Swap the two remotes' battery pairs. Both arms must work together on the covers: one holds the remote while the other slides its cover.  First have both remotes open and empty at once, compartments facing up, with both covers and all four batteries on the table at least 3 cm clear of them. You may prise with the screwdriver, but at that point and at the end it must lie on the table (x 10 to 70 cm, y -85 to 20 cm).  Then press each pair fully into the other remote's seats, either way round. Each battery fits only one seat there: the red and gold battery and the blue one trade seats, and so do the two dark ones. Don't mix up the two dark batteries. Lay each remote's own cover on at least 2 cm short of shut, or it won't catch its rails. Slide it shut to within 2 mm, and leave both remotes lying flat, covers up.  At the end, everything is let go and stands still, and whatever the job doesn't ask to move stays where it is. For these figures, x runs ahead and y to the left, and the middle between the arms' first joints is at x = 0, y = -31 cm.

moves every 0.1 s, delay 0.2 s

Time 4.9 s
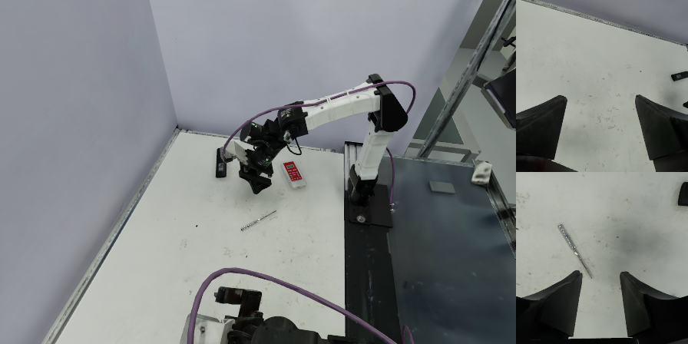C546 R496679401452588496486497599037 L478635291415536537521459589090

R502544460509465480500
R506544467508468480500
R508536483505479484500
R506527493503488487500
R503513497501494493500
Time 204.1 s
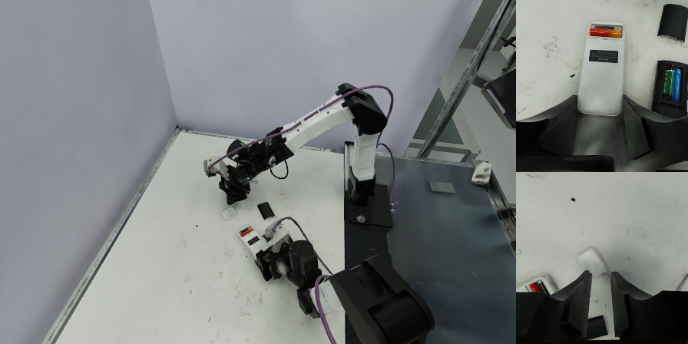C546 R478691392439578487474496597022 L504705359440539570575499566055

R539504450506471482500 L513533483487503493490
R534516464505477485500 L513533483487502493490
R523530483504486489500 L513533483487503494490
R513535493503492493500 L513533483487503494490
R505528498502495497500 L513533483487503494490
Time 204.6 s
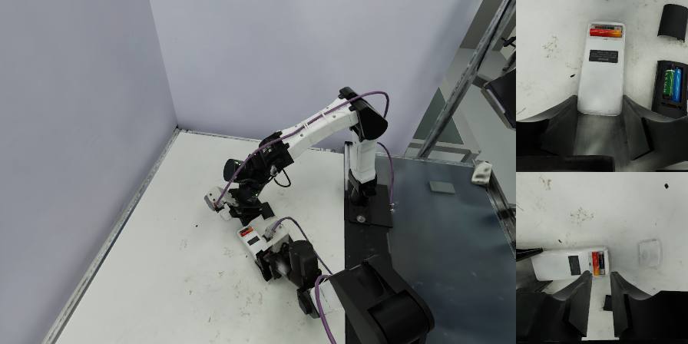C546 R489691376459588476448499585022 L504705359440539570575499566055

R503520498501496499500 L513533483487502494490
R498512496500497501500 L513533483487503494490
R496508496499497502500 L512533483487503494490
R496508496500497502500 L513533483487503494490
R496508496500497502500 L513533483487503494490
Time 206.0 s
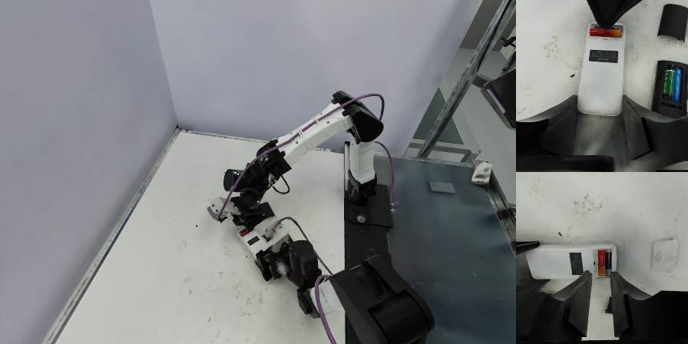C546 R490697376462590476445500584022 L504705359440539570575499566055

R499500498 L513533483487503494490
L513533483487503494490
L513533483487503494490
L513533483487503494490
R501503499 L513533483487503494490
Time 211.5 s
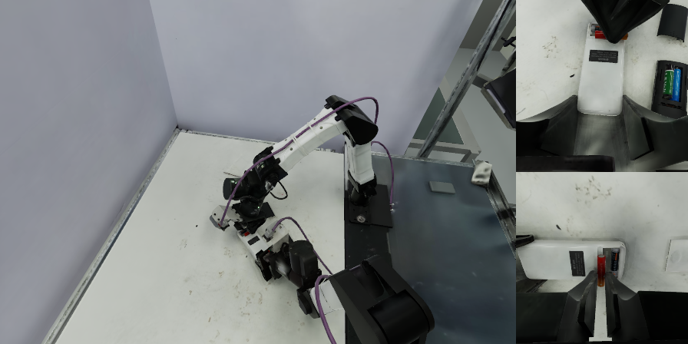C546 R493702376470593477444502583008 L504705359440539570576499565055

R493494499499500504493 L512533483487502494490
R493494499499500504493 L512533483487502494490
R493494499499500504493 L512533483487502494490
R493494499499500504493 L512533483487502494490
R493494499499500504493 L512533483487502494490
R493494500499501504493 L512533483487502494490
R493496500499500503493 L512533483487502494490
R494498500 L512533483487502494490
R495500500 L512533483487502494490
R495493500 L512533483487502494490
R495486500 L512533483487502494490
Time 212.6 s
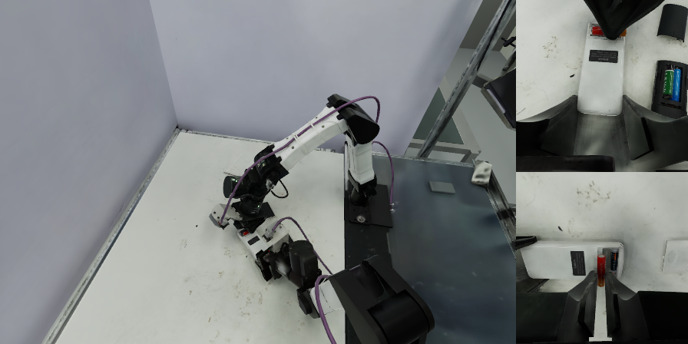C546 R492700376468592477443501582008 L504705359440539570576499565055

R492480501500503502493 L512533483487502494490
R492478501500505501493 L512533483487502494490
R478485503501517499493 L512532483487502494490
R464495504501528498493 L512533483487502494490
R451506506502538497493 L512533483487502494490
R448524510503543494493 L512533483487502494490
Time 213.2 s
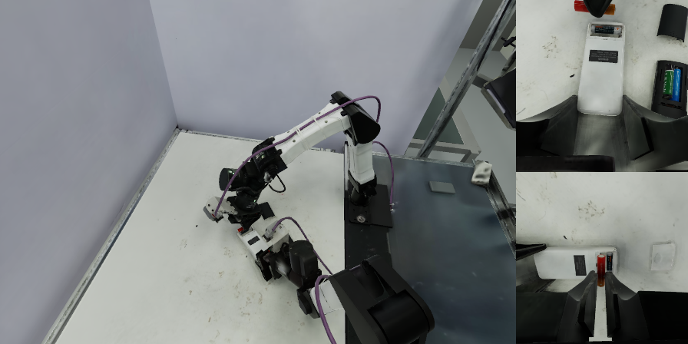C546 R485689373461589476450502587008 L504705359440539570576499565055

R453537514504544491493 L512532483487502494490
R456537515504544491493 L512533483487502494490
R471540515505534493493 L512533483487502494490
R486545517505525494493 L512533483487502494490
R501541518506516494493 L512533483487502494490
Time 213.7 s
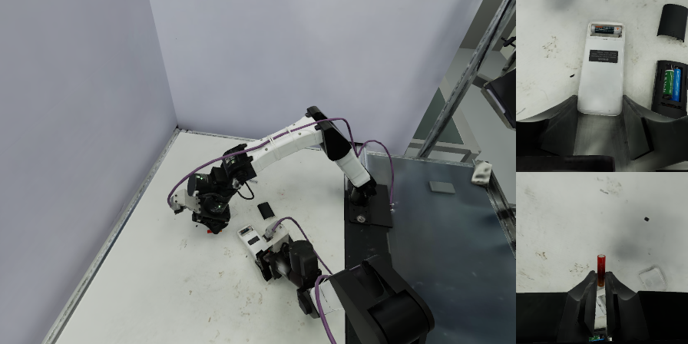C546 R463694371455589493494504600008 L504705359440539570576499565055

R503533517506510494493 L512533483487502494490
R503530515506507495493 L512533483487502494490
R503530515505506495493 L512533483487502494490
R503529515506505495493 L512533483487502494490
R503529514506505495493 L512533483487502494490
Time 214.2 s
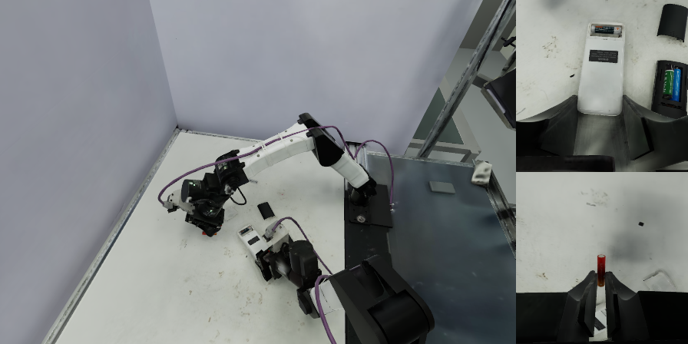C546 R463696371456590496501505600008 L504705359440539570576499565055

R503529515506504495493 L512533483487502494490
R503529514506504495493 L512533483487502494490
R503529514506504495493 L512533483487502494490
R503529514506504495493 L512533483487502494490
R503529514506504495493 L512533483487502494490
R503529515506504495493 L512533483487502494490
R503529514506504495493 L512533483487502494490
R503527513505504495493 L512533483487502494490
R502522512504503496493 L512533483487502494490
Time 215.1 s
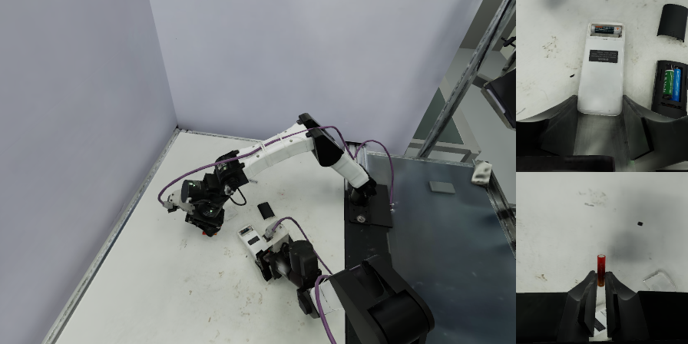C546 R463698372457590498502503600008 L504705359440539570576499565055

R502519512504503497493 L512533483487502494490
R502518511504503497493 L512533483487502494490
R502518511504503497493 L513533483487502494490
R502518511504503497493 L512533483487502494490
R502518511504503497493 L512533483487502494490
R502518511504503497493 L512533483487502494490
R502517510503503497493 L512533483487502494490
R502513508502502498493 L512533483487502494490
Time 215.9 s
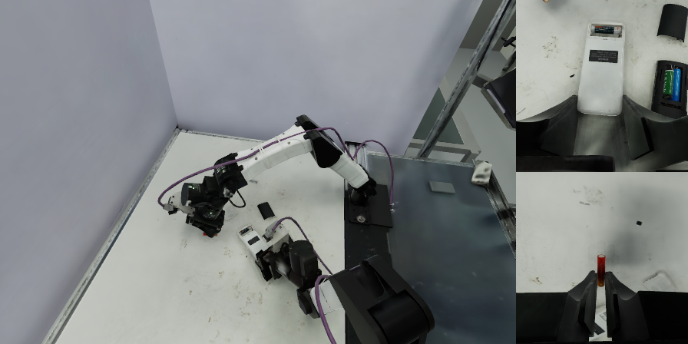C546 R463700373458591500503501600008 L504705359440539570576499565055

R500506504 L512532483487502494490
L512533483487502494490
R497497499 L512533483487502494490
R498497499500500501517 L512532483487502494490
R498497499500500501517 L512533483487502494490
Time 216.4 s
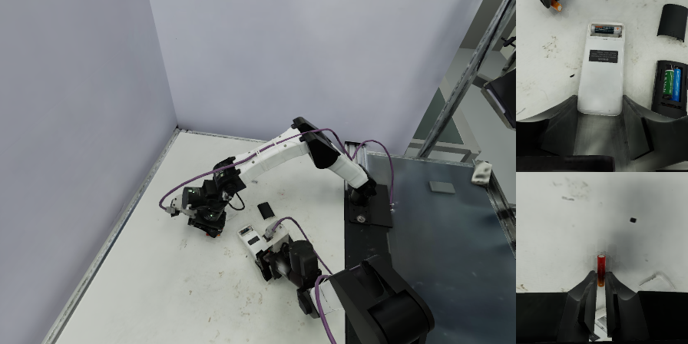C546 R464704375460592503505499600008 L504705359440539570576499565055

R498497499500500501515 L512533483487502494490
R498497499 L512533483487502494490
R498497499 L512533483487502494490
R498497498 L512533483487502494490
R498497499 L512533483487502494490
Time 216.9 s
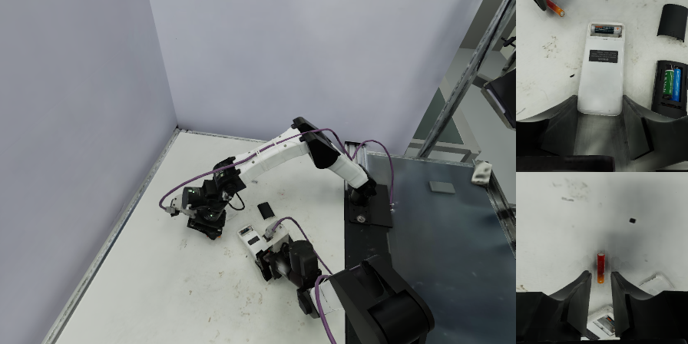C546 R464703375461592503505499600023 L504705359440539570576499565055

R500483499500499501500 L512533483487502494490
R501468499501498501500 L512533483487502494490
R516464500507486504500 L512533483487502494490
R530463501514475507500 L512533483487502494490
R546469503520465509500 L512533483487502494490
R548467499522458513500 L512533483487502494490
R539467495521455517500 L512533483487502494490
R534472496522455518500 L512533483487502494490
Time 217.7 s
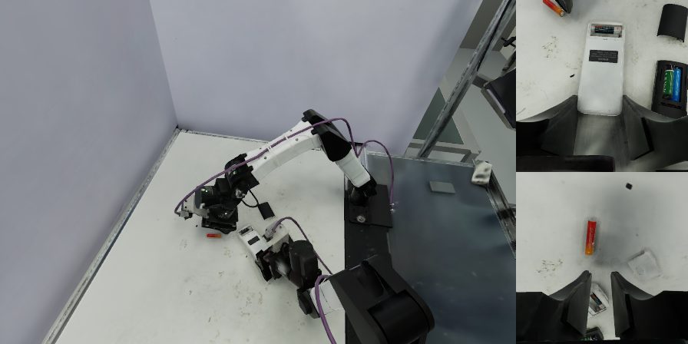C546 R481699379459591507477482596023 L504705359440539570576499565055

R518488497516466516500 L512533483487502494490
R505501496511476513500 L512533483487502494490
R491501495505486511500 L512533483487502494490
R489496495502492509500 L512533483487502494490
R490490494500495507500 L512533483487502494490
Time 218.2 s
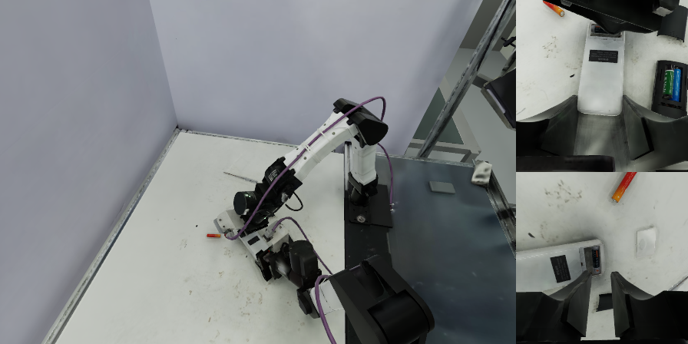C546 R490701380449586506450464579023 L504705359440539570576499565055

R493489494500496505500 L512533483487502494490
R496491495500497504500 L512533483487502494490
R497492495500497503500 L512533483487502494490
R498492495500497503500 L512533483487502494490
R498492495500497503500 L512533483487502494490
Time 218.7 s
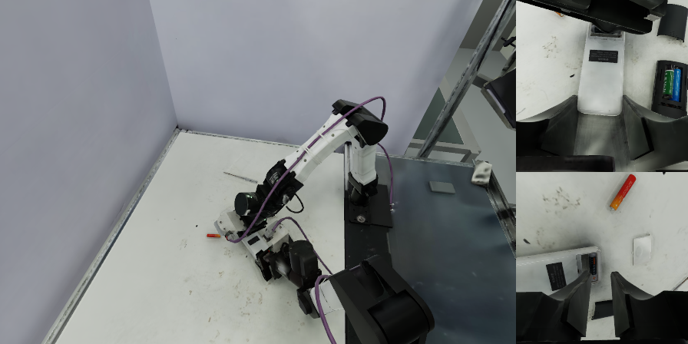C546 R488700379445584506450462578023 L504705359440539570576499565055

R498492495500497503500 L512533483487502494490
R498492495500497503500 L512533483487502494490
R499492495500497502500 L512533483487502494490
R499493495500497502500 L512533483487502494490
R499493495500497502500 L512533483487502494490
R499493495500498502500 L512533483487502494490
R499493495499498502500 L512533483487502494490
R499493495499498502500 L512533483487502494490
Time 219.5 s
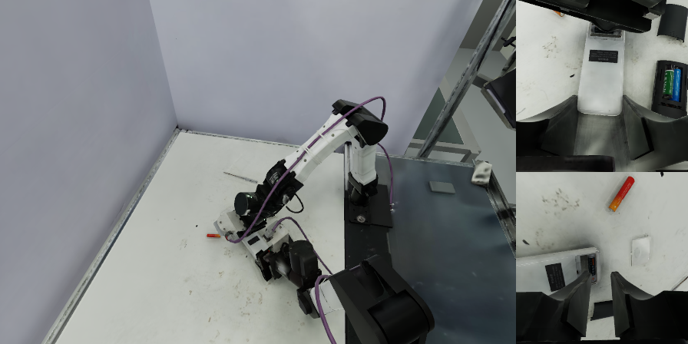C546 R488700379445583505449461577023 L504705359440539570576499565055

R499493495499498502500 L512533483487502494490
R499493495499498502500 L512532483487502494490
R499493495499498502500 L512533483487502494490
R499493495499498502500 L512533483487502494490
R499493496 L512533483487502494490
R499494498 L512533483487502494490
R499494499 L512533483487502494490
R500497499 L512533483487502494490
L512533483487502494490
L512533483487502494490
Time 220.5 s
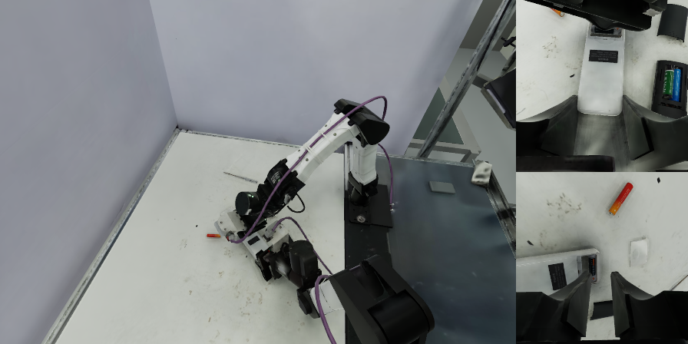C546 R488698378443582504449461576023 L504705359440539570576499565055

L512533483487502494490
R502503500 L512533483487502494490
R502506501501500498500 L512533483487502494490
R503508501 L512533483487502494490
R503510501501500497500 L512533483487502494490
R504513501502500496500 L512533483487502494490
R504515502502500496500 L512533483487502494490
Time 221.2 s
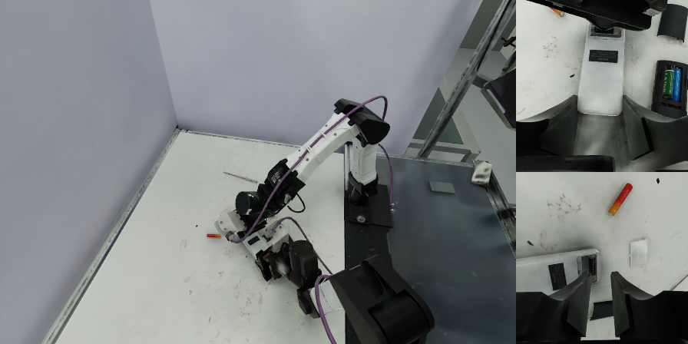C546 R488699378444582504449461576023 L504705359440539570576499565055

R505518502502500495500 L512533483487502494490
R505521503503500494500 L512533483487502494490
R505522503503500494500 L512533483487502494490
R506525503503500493500 L512533483487502494490
R507526503503500493500 L512533483487502494490
R507525503503500493500 L512533483487502494490
R507526503503500493500 L512533483487502494490
R507526503503500493500 L512533483487502494490
R507526503503500493500 L512533483487502494490
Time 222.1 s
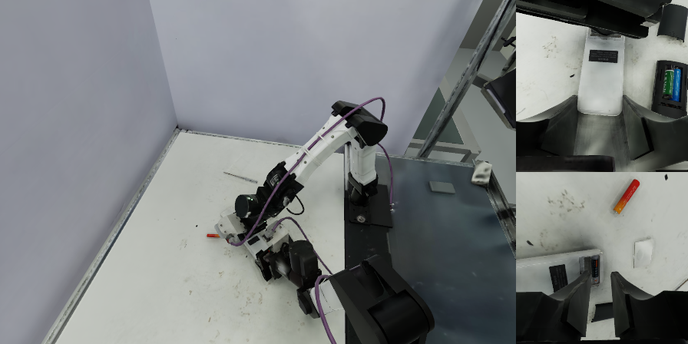C546 R488702378446584505448461576023 L504705359440539570576499565055

R506523503503500494500 L512533483487502494490
R506520503503500494500 L512533483487502494490
R505518503502500495500 L512533483487502494490
R505518503502500495500 L512533483487502494490
R505517503502500495500 L512533483487502494490
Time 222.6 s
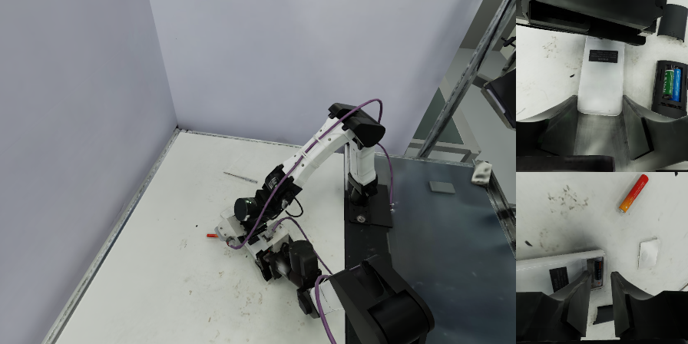C546 R489704378447585506447461575023 L504705359440539570576499565055

R505517503502500495500 L512533483487502494490
R506517503502500495500 L512533483487502494490
R505517503502500495500 L512533483487502494490
R505517503502500495500 L512533483487502494490
R505517503502500495500 L512533483487502494490
R505517503502500495500 L512533483487502494490
R506517503502500495500 L512533483487502494490
R505516503502500495500 L512533483487502494490
R500500500500500500500 L512533483487502494490
R500500500 L512533483487502494490
L512533483487502494490
L512533483487502494490
